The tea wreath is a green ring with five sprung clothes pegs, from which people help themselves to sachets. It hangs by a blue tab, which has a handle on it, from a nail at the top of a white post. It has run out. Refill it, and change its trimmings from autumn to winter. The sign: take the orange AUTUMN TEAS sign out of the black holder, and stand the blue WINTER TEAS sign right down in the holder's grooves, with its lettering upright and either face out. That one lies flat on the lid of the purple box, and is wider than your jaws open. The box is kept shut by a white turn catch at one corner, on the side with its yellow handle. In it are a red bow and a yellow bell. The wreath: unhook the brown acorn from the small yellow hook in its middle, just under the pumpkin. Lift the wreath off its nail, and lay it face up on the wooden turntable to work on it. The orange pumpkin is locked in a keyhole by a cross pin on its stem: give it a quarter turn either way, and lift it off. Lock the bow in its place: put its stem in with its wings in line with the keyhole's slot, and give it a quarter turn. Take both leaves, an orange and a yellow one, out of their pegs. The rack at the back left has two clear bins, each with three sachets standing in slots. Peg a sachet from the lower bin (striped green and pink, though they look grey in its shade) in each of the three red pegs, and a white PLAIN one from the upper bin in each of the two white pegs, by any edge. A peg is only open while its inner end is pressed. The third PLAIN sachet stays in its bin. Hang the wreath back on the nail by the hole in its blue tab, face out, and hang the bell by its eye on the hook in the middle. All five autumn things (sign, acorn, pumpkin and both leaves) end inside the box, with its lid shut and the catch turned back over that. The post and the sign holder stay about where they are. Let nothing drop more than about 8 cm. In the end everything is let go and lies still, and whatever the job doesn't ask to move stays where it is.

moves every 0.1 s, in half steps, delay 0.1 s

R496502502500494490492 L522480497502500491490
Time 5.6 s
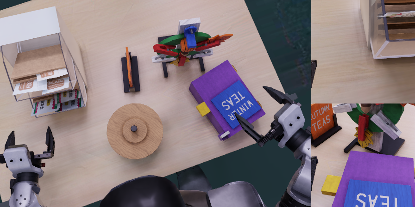C579 R552695287439521576577494563083e564698221 L426722282491532594599498510082e461710202

R493506502502490481492 L546460495503500482490
R490506503502486474495 L563444493506500476494
R494506501502490481500 L545460497504500485500
R492506501500488480492 L545462494502500484490
R492506501500488477492e523476500 L550458493505500481490
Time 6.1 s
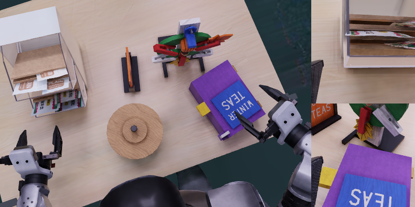C579 R551695287437527573572485568074e566696222 L435714281494531595599487511071e464710202

R490508503499484472495e529470502 L566446493506500476494
R493504500500488480500 L545460494502500484500
R489502501502488481491 L550466498499500484491
R493506502501488476491 L558464500499500484491
R492506504502486471495 L579452503505508481495
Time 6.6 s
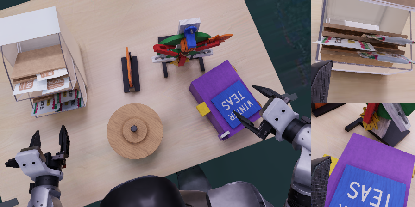C579 R549696288436538567562475574062e570692223 L443707280493531595596477514057e464710204

R492508504503484470492 L592458518503510480493
R490510503503482467492 L590472527494508485494
R493508502502484471495 L571486522492506491500
R493508502501484473492e520470510 L564508524486508499500e481504564
R495508504502484474492e521470511 L560526531478508509500e490504575
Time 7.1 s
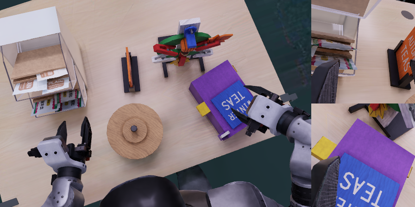C579 R548698289437551559546463580050e574688226 L459700285500534594595470511049e450706205

R495508504502484474495 L558530537476508512500
R495506504504484475492 L555544540470508512493
R496508505504482475493 L554550542469508514493
R496508505504482475500 L553548543471508515500
R498508503504482475493 L551550542469508517500
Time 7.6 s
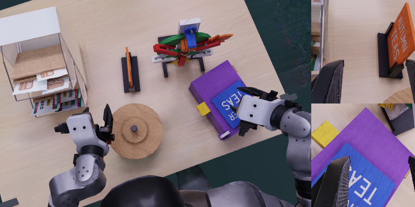C579 R547699290440561552527455585038e578683229 L471706293501547588597480510043e450707222

R499508504504480475493 L551550545468508518500
R498508506506480476500 L550546543471508518500
R501508506504480478493 L548544542472508516493
R501508506505482481494 L542540540475506516493
R501504506505484484500 L536534538478504516500
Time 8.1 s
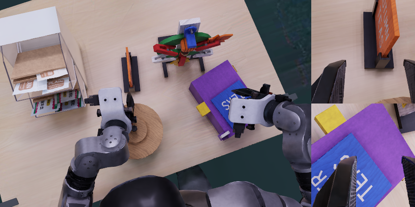C579 R546701290444570544507450587027e580679233 L482715302500564577600492506038e457704237

R501502506505486486500 L528530532482504514500
R501500506505492491500e505482506 L515518519488502509500
R502504507505484486494e507478513 L505506509496500505500
R500506510506474479494 L504498505
R500510510507464475491 L504492505
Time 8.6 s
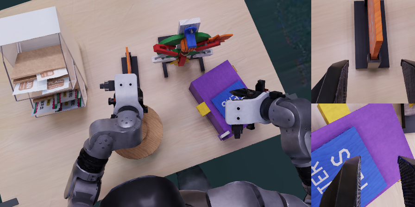C579 R546702291447575540491449585022e581676236 L486721306497572570600500505036e461701244

R501512508510462475494 L504492505
R502514507510462475492 L504492505
R502512507510462475495 L502494504
R501510508508462476495 L502494504
R501510508506466479500 L502492504
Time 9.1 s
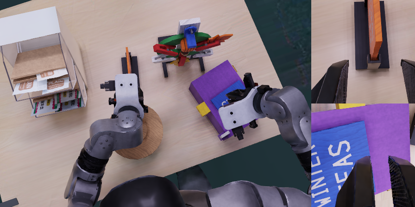C579 R546705293451582529458449575010e582671241 L486721306496572570600500505036e461701244

R502508507505474484500 L502492504
R504508508507474485494 L502492504e513500503
R503508510508472483494 L504492505e514502501
R501504511508474483500 L500492507
R501502508505486491500 L497492508
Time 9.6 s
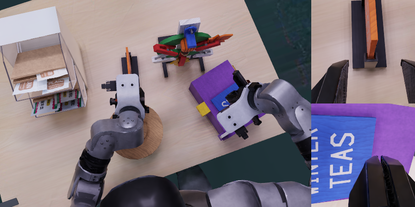C579 R546707295457588521436454562000e581668246 L486721306497572570600500504036e463701243

R501496506504494498500 L499492504
R501494508 L499494504
R501492508 L499494504
R501492508 L502492504
R501492508 L501492506
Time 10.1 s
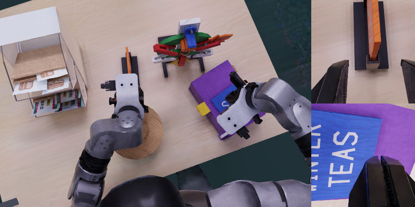C579 R546708295459589519432456559000e581667247 L486721306497572570600500504036e463701243

R501492508 L501492506
R501492508 L502494504
R501492508 L502494504
R500492510 L501492506
R500492507 L501492506
R501494506 L502492504
R499496504 L502492504
R500496503 L502492504
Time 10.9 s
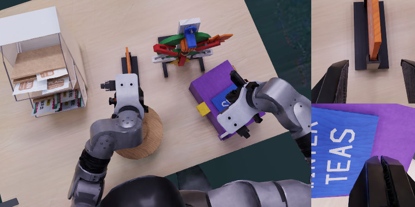C579 R546708295458589520432455558000e581667248 L486721306496572570600501505036e463701244

R500496503 L501492506
R500496503 L501492506
R500498503 L502494504
L500494503
L500494503
L502494504
L502494504
L500494503
L500494503
L502494504
L500494503
R503514520 L502486514497496500492
R505530539 L503478522493490500492
R509548550 L503482520494492498495
R513558545494502498500 L500494507494496498500
R514558524492502497500 L497514518
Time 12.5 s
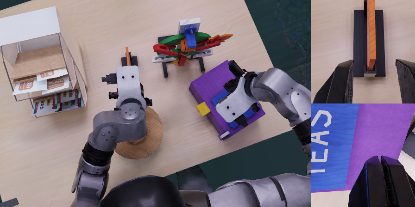C579 R546711303457587523433452556000e579667253 L487718309494573568600501508028e465698247

R514556505492502497500 L497526533
R508546493495500496500 L494536544502498501492
R501532498 L491540544503498502492
R501516498 L494526531503498502495
R500506500 L494508518
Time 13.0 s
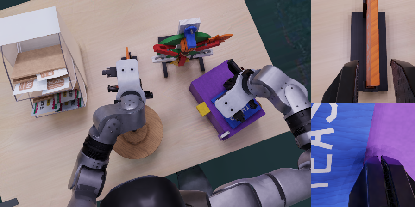C579 R547720305459589521433455558000e578671256 L486725314494574567600500509021e464697248

R508500486 L498496509502500501479
R518500473 L500492507502502501480
R524498463 L499492504502502501492
R522498461 L499492504
R522498461 L499492504
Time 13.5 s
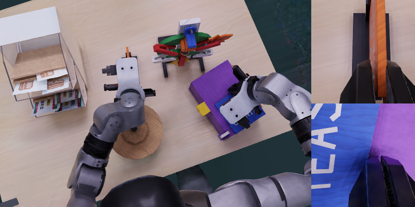C579 R551721302458588522433454558000e579669252 L486727315494575566600500509005e464696249

R522496461 L499492504
R514496475 L499478504
R503496490 L499464504
R499470494502498501514 L501454506
R500446490502498504505 L501450506
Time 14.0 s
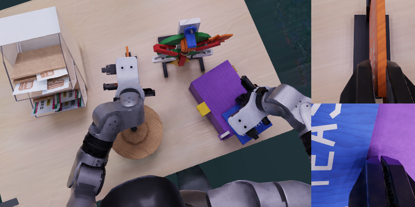C579 R555720296459589522433455558002e581667245 L485724315494575566600501509005e464696250

R498442473512498517500 L502450504
R495452464524494528500 L502450504
R498464450529492535506 L502442504
R499466452531488532507 L504436505e521478519
R500468447530488530507 L505452504e520484513
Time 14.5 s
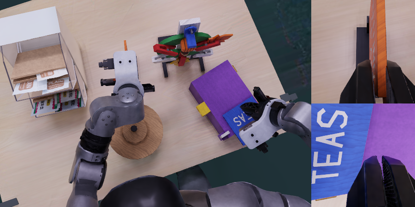C579 R556712289445578531441438552003e582671233 L485714316493574567600501509005e465693252

R504472442530490530505 L502476501
R510482442528492529507 L495492504
R515492441528492529505 L500492503
R529510446526494528510 L502492504
R535522451523494526508 L500492503
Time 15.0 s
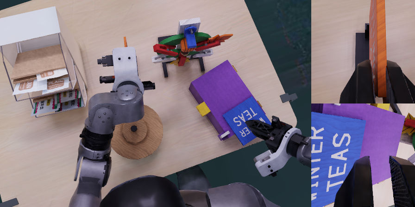C579 R558709279428553545457415531013e577679220 L485711316494574567600500509005e467691254

R532528459517496518505 L502492504
R535538458507496508510 L502492504
R530532470507500508509 L502492504
R526528472504498505505 L502492504
R520522477504498505500e509474495 L502492504
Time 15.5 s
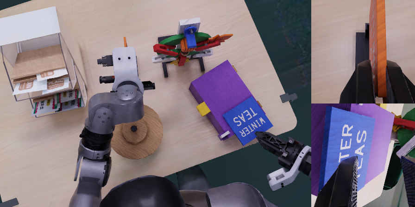C579 R564713273421535550469406517028e576681219 L485711316494574567600500509005e467691254

R515520481e511466496 L500492503
R509516485502500504500 L500492503
R508514486 L500492503
R509514485502500504500 L502492504
R511514483499500504500e509476505 L502492504
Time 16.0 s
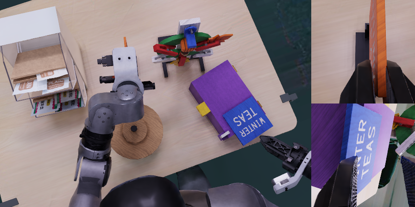C579 R567716272420530551472405512028e578678220 L485711316494574567600500509005e467691254

R509514485e511472506 L500492503
R507508488 L500492503
R502506491 L500492503
R500504490 L502492504
R500502490 L503492502
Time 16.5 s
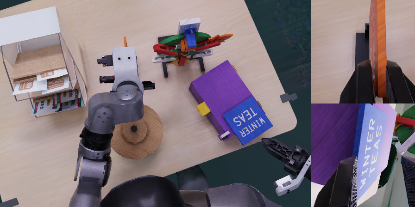C579 R568718271419529551473404511028e579675221 L485711316494574567600500509005e467691254

R502502491 L503494502
R500502490 L502494501
R500502490 L502494501
R500502490 L502494501
R500502490 L503494502
R500502490 L503494502
R500502493 L502496501
R500502497 L500496503
L502496501
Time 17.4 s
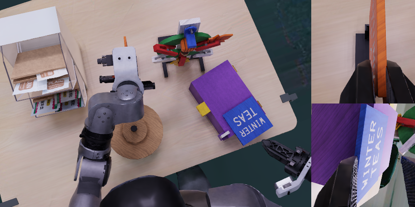C579 R568718270419529551474404513028e579675220 L485710316494574567600500509005e467691253

L502496501
L500496503
L502496501
L502496501
L500496503
L502496501
L502496501
L500496503
L502496501
L502496501
L500496503
L502496501
R497514498 L495490491512512501496
R491528495502498501500 L489484481522524504496
R488538496 L485478473531534509496
R486540495e501508511 L491474473533538510496
R491528495e504496511 L492474471533540510496e419512461
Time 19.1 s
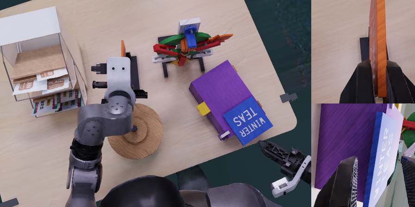C579 R567722269419528551474404512028e578677221 L483709313501566575600502496005e461695249

R494512498 L489476471533538510496e411502454
R486504505500494500500 L490478470532538507496
R476502512500488500500 L500476470532540504496
R465500519500484500500 L491474473534536506496
R463500519500484503500 L487472475534536506496
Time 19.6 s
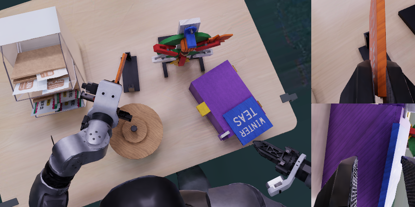C579 R564725270417529547473404511028e579676223 L480706306521550584594512469005e443696237

R463498519499484502500e508496526 L487472475535534507496
R463498519500484500500e506496528 L486468476535534510496
R473498515502488501500 L487468475537534511496
R484498508502494504500 L484468475536532512496
R493486502502498501494 L484470472536530515496
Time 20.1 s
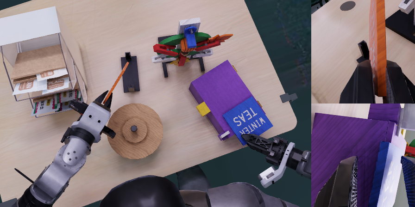C579 R558725274412529538472404509028e580676227 L477704298541535584583525449005e431691221

R496472502502500501494 L481472473535530520496
R494458505502500501491 L476474472533528523496
R493454510503498502494 L475474473534528524496
R494466508503498502480 L478478470533526526496
R494480508503498502483 L476480469532524527496
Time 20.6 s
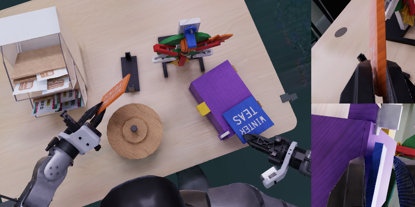C579 R557719274413530538472405510012e581672226 L475701291557524579565545439005e428685210

R495492504503500502494 L476482466531524532496
L476484466530524533496
L477488464529522535496
L478490463528520536496
L478490463529518538496
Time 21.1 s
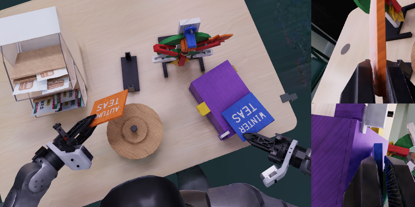C579 R557718275412528538473404508005e581672226 L471699283566522572542568440005e426680204

L478490463531518539496e500476474
L478492463531518539496
L478492463529516540496
L475492463528516542496
L477492464529518540496
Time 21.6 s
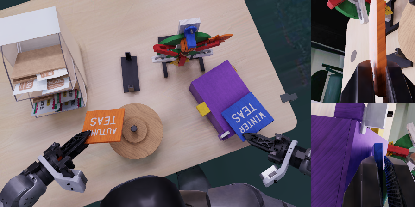C579 R557718275412528538473404508005e581672226 L468699274570527566513586451005e426675199

L481492478521512529496
L482492481519510525496
L482494481516508525496
L483496479516508525496
L486494489512504517496
